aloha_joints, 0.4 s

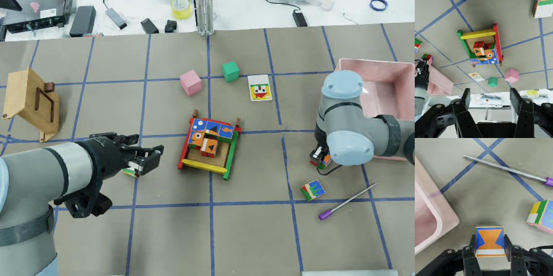R joints 82 -76 122 -128 -102 -233, 443 -353 43, -18 -19 -97, -73 69 0, 45. L joints -91 -63 -136 -37 66 198, 394 125 294, 50 -42 -76, 49 86 -15, 65. Camera 177 -20 801, 41 3 -91, -2 -100 -4
[-1.587, -1.102, -2.367, -0.645, 1.151, 3.462, 0.74, 1.433, -1.335, 2.122, -2.228, -1.778, -4.075, 0.52]

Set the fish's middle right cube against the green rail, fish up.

[-1.587, -1.102, -2.367, -0.645, 1.151, 3.462, 0.74, 1.435, -1.374, 2.098, -2.163, -1.778, -4.073, 0.07]
